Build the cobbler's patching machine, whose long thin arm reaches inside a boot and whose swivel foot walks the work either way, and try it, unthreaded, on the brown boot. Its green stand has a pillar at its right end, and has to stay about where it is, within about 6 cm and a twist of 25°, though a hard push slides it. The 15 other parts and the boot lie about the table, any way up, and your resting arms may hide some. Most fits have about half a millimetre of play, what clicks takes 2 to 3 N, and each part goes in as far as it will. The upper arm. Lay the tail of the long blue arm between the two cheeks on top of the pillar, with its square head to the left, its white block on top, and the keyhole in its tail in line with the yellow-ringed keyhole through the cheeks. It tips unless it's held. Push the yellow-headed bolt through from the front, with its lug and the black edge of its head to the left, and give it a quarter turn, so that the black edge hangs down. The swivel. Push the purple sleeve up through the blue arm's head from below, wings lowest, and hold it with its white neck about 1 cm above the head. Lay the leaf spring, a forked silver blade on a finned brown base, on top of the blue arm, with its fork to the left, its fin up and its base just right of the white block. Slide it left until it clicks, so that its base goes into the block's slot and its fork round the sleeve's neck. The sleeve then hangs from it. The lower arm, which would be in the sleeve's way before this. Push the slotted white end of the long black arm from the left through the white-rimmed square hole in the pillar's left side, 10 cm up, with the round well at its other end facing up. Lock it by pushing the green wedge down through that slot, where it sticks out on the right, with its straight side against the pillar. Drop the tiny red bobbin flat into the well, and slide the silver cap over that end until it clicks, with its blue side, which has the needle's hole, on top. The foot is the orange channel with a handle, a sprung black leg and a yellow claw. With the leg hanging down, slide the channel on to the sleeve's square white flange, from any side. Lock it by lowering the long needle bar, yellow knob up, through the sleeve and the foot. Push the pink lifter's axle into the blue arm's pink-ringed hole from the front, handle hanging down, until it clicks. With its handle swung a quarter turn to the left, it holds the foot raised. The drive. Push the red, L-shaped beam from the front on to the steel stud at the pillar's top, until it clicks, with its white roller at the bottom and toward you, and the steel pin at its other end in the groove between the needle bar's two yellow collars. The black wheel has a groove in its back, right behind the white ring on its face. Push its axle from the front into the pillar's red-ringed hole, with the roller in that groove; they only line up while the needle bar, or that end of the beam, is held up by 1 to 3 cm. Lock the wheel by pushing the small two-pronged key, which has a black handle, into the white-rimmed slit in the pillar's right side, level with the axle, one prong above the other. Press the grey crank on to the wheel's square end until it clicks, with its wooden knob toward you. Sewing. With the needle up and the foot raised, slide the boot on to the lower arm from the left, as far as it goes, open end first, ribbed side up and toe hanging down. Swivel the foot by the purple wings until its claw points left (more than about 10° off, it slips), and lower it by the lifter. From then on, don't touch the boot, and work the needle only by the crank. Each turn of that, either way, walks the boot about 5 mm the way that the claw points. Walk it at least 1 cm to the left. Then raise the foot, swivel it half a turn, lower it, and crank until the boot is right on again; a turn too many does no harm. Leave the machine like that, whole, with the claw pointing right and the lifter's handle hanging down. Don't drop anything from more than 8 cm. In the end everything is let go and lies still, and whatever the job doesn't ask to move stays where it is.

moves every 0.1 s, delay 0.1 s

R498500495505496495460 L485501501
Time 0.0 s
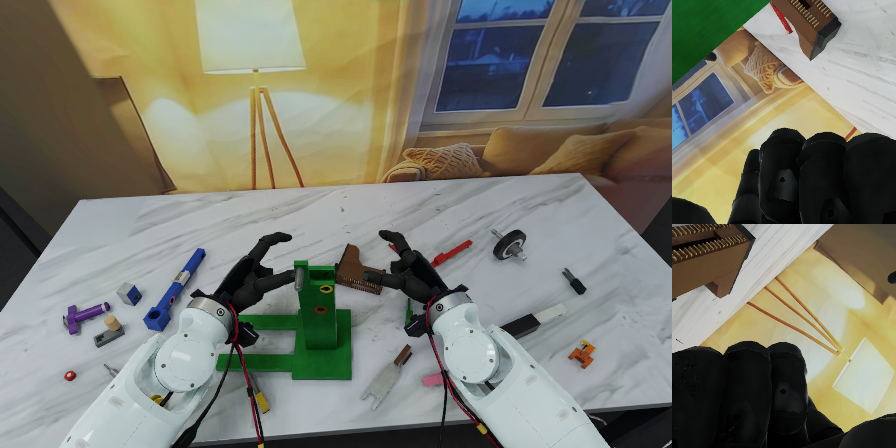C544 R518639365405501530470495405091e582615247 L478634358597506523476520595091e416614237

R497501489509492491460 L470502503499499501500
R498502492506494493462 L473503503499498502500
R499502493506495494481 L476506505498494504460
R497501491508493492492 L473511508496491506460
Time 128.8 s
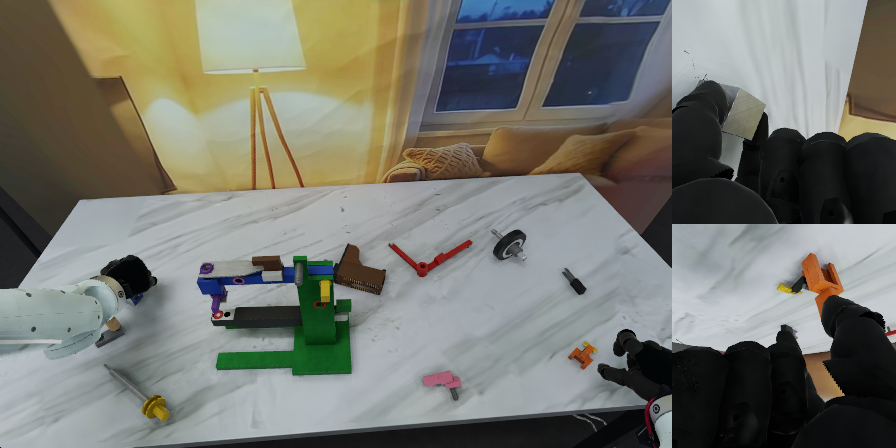C544 R620658327464569563425519437031e608590208 L380667373453586517526495597027e398563284

hold
L501485499
L501470499
L501455490500498494490
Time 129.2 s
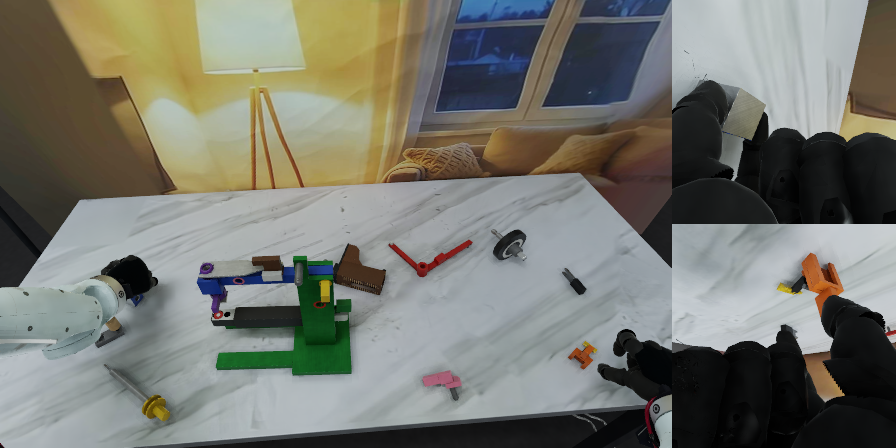C544 R620658327464569563425519437031e608590208 L381663372453587516526496596027e394558281

L503451479500498488490
L506452467499497484490
L508454461498496481490
L510454459498496480490e460488426
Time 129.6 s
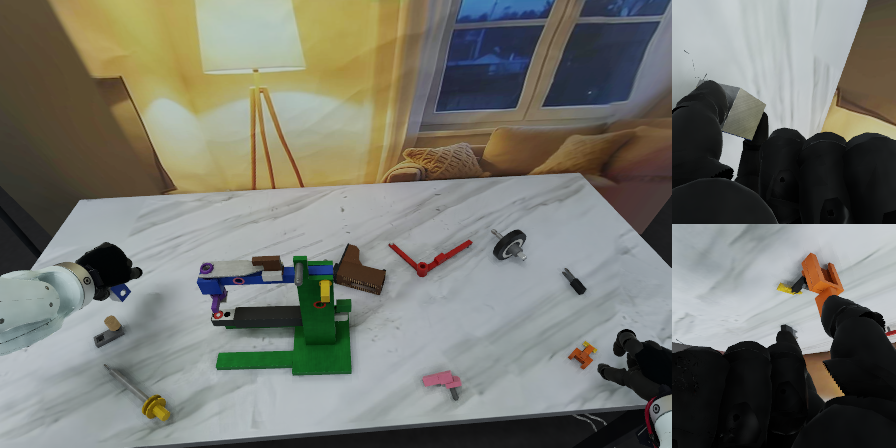C544 R620658327464569563425519437031e608590208 L384648361468594513523495597027e384546269

L509454460499496480490e464508414
L510453462500496479490
L511452463500496479490
L511453464501495478490
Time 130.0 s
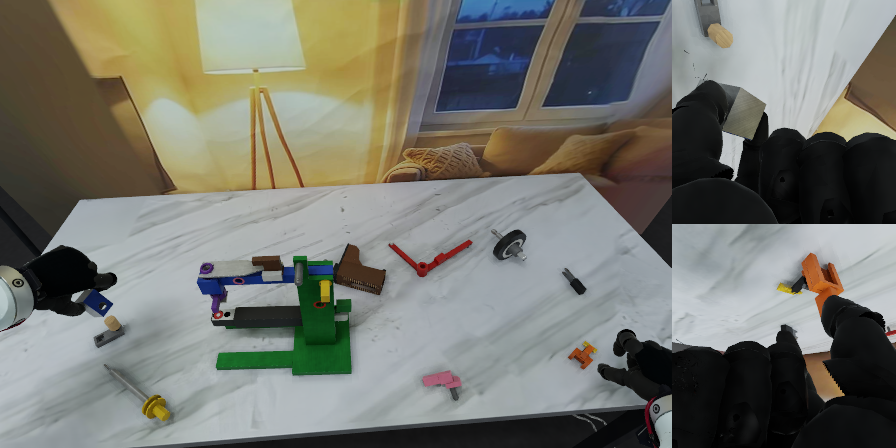C544 R620658327464569563425519437031e608590208 L389631340497600504517496598027e375553233

L510451467502494478490
L510462471501494479490
L511474475499495480490e511512470
L515491484498496481490e505502485
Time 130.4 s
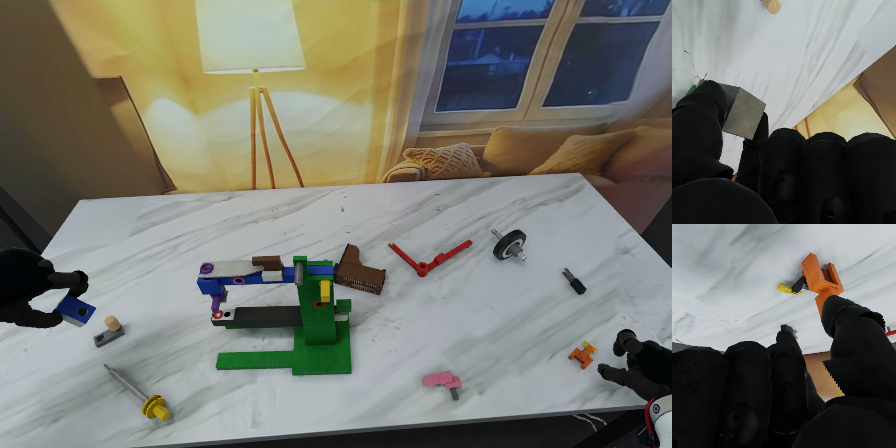C544 R620658327464569563425519437031e608590208 L396617328528596506509492599027e379570212

L516503492497497482490
L520516501497497483490
L520525508497497484490
L517522508497498488490
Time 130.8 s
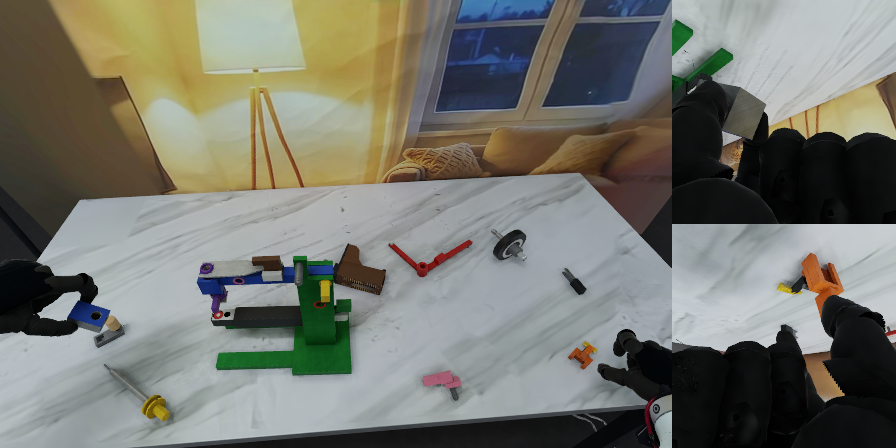C544 R620658327464569563425519437031e608590208 L404621328551586505503492600027e379570212

L514523510497498490490
L516525514498498489490
L518530514498498489490e489478541
L511520509498499493490e492481530
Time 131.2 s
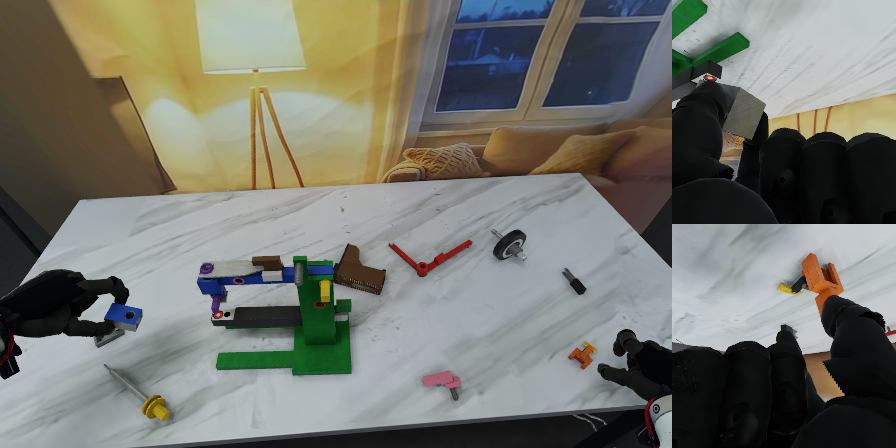C544 R620658327464569563425519437031e608590208 L411630334566575506499493600027e377569220

L509522508497500495490
L515524514498498490490
L519527517498498488490
L515516514500498491490
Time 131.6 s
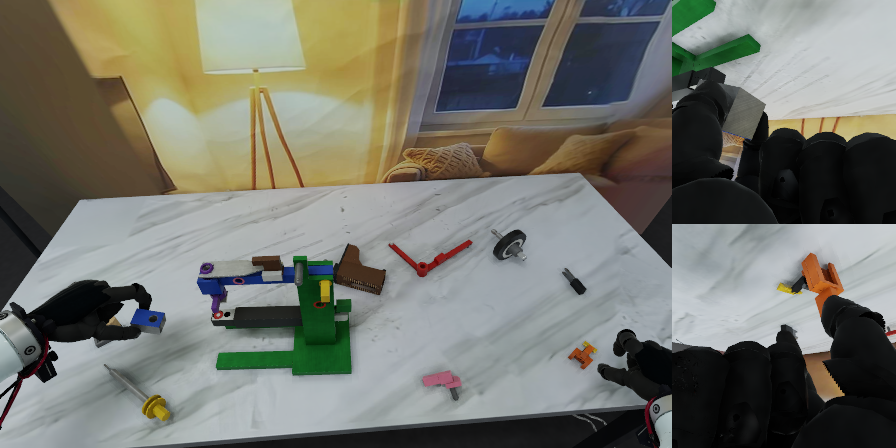C544 R620658327464569563425519437031e608590208 L416640336574568503498498600027e377573228

L512513514500498492490
L513516513499498491490
L514519512499498491490
L510514511500498493490
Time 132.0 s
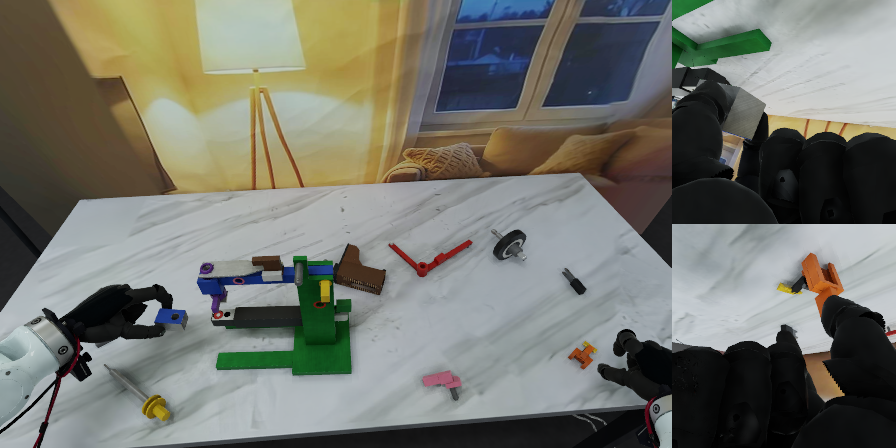C544 R620658327464569563425519437031e608590208 L421646341581558504496499600027e383586231

L508511509500498495490
L507509507499499496490
L506507506499500497490
L504506505500499497490
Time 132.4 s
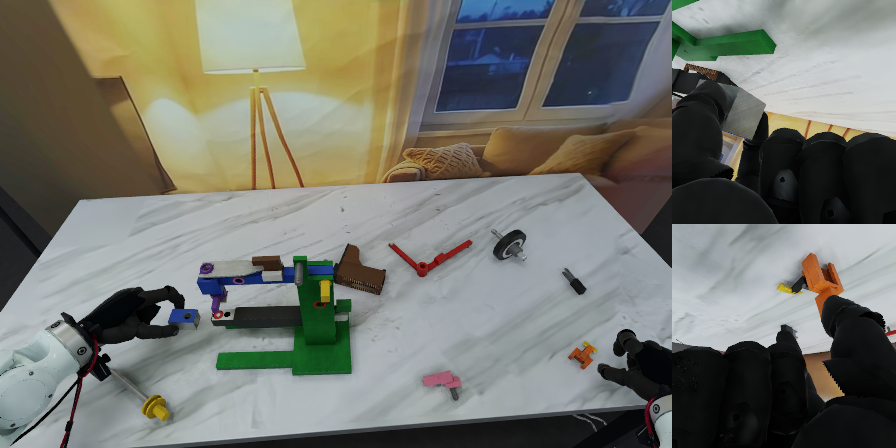C544 R620658327464569563425519437031e608590208 L424650343584553504495500600027e388592234

L504506505
L505506504500499497490
L505505505499499497490
L503505504
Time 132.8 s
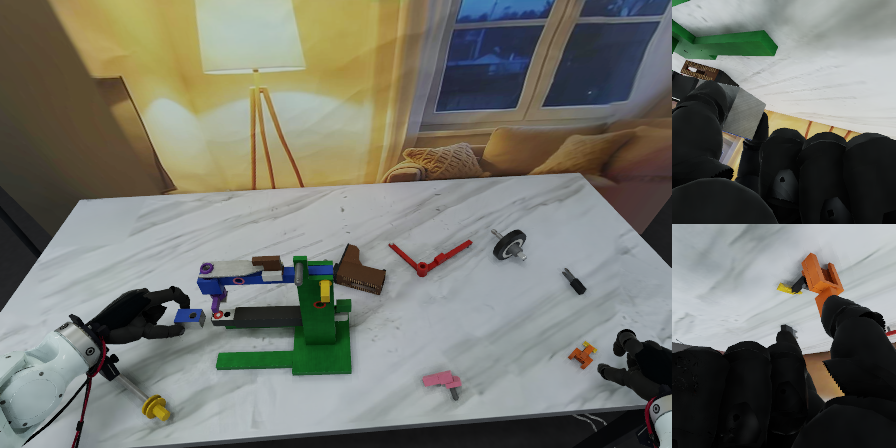C544 R620658327464569563425519437031e608590208 L425652345586551505494500600027e389594235

L502502503
hold
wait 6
L504501500500499500490
L508502500500498500490
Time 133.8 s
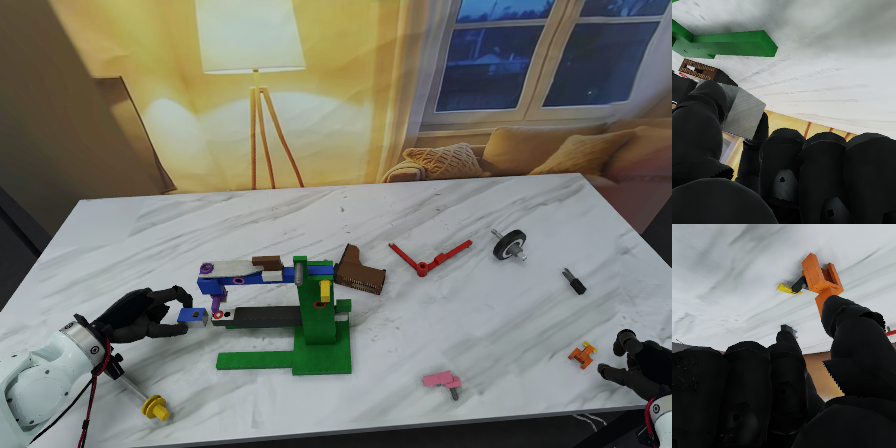C544 R620658327464569563425519437031e608590208 L426653346586550506492501600027e391596236

L510501498500498499490
L507501498
L506500499
L506499500
